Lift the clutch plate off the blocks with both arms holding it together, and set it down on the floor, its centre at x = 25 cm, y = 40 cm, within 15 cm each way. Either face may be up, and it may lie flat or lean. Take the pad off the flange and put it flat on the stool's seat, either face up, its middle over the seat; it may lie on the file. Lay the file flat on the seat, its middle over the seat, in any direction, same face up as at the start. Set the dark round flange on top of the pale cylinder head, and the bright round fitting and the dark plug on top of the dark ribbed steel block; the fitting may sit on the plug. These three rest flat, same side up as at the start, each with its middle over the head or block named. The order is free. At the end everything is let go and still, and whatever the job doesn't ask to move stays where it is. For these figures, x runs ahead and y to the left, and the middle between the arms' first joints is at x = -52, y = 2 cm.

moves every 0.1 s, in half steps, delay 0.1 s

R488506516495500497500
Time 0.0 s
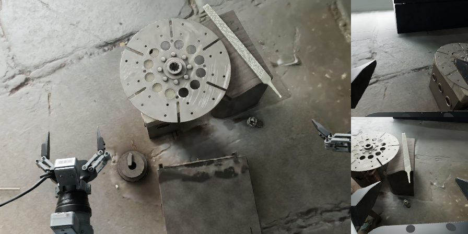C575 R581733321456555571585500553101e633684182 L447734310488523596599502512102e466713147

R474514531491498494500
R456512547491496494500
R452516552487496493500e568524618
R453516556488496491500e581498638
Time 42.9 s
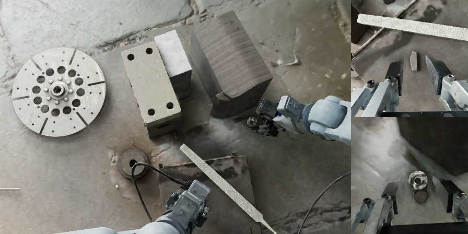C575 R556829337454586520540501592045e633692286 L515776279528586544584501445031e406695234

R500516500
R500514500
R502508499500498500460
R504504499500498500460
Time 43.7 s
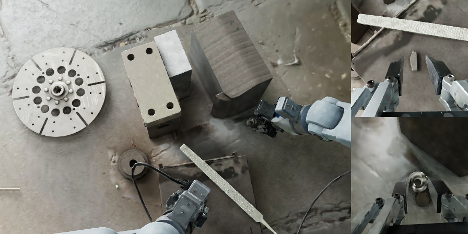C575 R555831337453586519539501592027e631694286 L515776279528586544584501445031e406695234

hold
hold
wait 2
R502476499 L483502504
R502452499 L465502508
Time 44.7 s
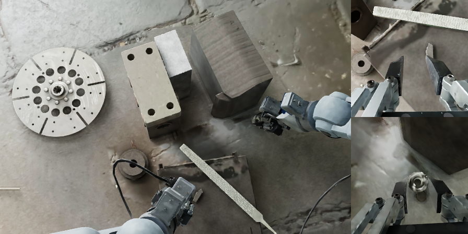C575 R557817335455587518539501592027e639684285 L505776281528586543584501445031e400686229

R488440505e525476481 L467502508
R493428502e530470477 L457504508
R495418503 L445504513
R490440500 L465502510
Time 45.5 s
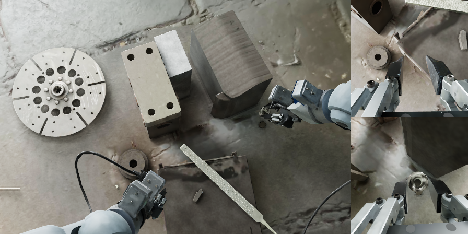C575 R558793335455587519540501592027e649671279 L489778284528586543583500445031e393674221

R490438506 L464512514
R495428505 L461518515e493480494
R495416511 L448522518e494478492
R492438508 L464514514
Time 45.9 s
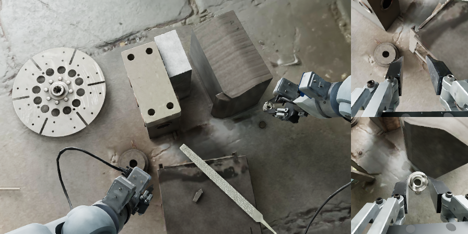C575 R559781335455587519540501592027e652665276 L481781287528586543583500445031e391671219

R487442519 L468520515501500502540
R487436530 L469528517500500500540
R485422544 L458536519500500502540
R489446528 L469524515501500502540
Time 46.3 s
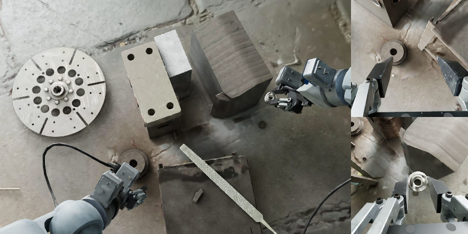C575 R557770339455587518540501592027e653661275 L475785290528586544584501445072e391669218

R482464541 L478528515500500500529
R476474556 L482538516500500500516
R469468577 L472546520500500502505
R480476555 L484534508
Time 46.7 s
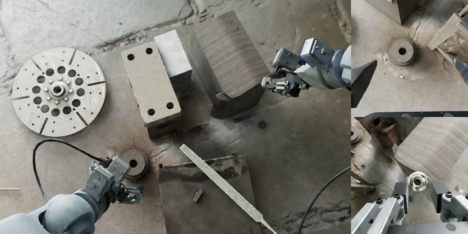C575 R553765350454587518539501592027e650664280 L470792294527585544584501446100e392671221

R478486554 L489536512
R473494561 L497544514
R467494576 L492552515
R480494557 L492538508
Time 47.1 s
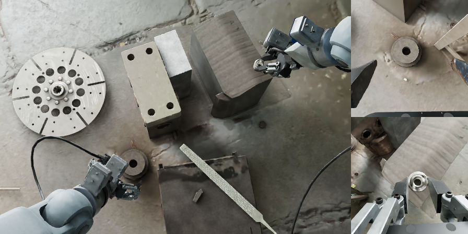C575 R548765359454587518539501592027e645667286 L469799297527585544584501445100e393675224

R480500555 L496540507e511528507
R474506562 L501548511e516536510
R468508570 L501554513
R481506551 L500538510
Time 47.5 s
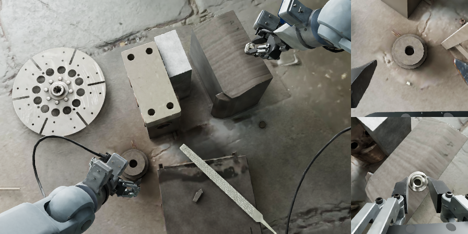C575 R544767371454587519539501592027e638671293 L468808299527585544584501445100e396680227

R486514540 L501544511
R485526535 L504556516
R488516524e478496521 L502542509
R497512512e490488514 L499534506
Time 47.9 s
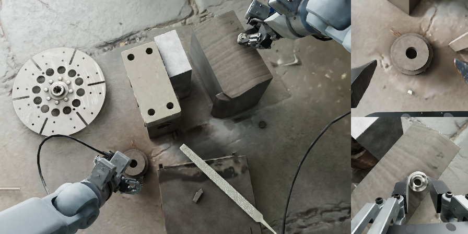C575 R541771376454587518539502592027e632674298 L468816302527586544584501445100e400685231

R502514509 L504538507
R497510503 L507528504
R493500502502500500520 L500510500
R496498499500500500520 Le500506492
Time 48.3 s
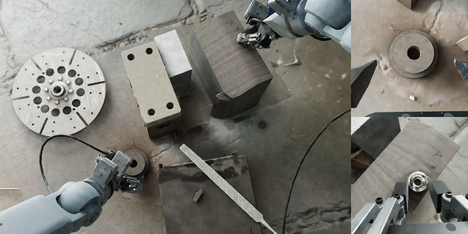C575 R542773378454587520540500592029e631673299 L469821303527586544584502446100e402688232

R497498497500500502517 L504500499
R494498499500500502506 L503502497
R496498499 L503502497
R496496501 L503502497
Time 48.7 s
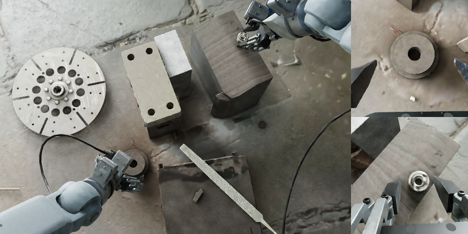C575 R541773377454587519540501592046e631673299 L469821303527586544584502445100e402689232

R498496501
R498496501
R500484500
R502474499
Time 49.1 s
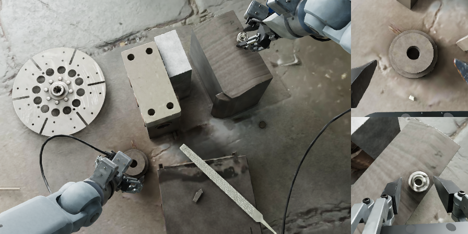C575 R541772377454587519540501592046e631672299 L469821303527586544584501445100e402689231

R506470501
R506482501e505476503
R504484501e505474505
R508488502
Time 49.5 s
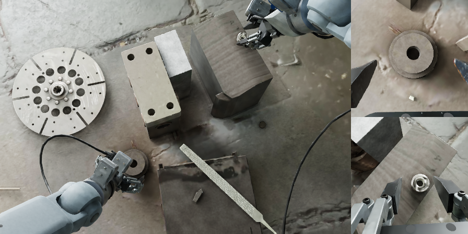C575 R541768377453586519540501592046e633670299 L469821303527586544584501445100e402689231

R508486502
R506488499
R506486501
R506486501
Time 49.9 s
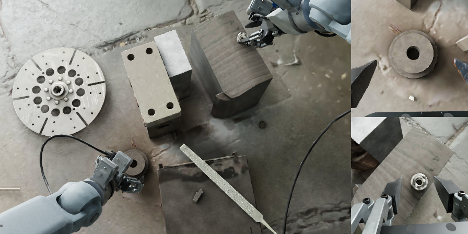C575 R542765377454587519540501592046e633667299 L469821303527586544584501445100e402689231

R506490501e503476505
R504494501e501478506
R507498504
R506500501
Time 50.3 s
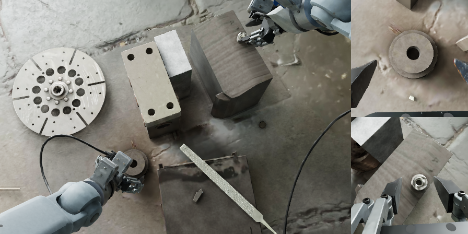C575 R542764377454587519540501592046e633665300 L469821303527586544584501445100e402689231

R506500501
R505500503
hold
hold
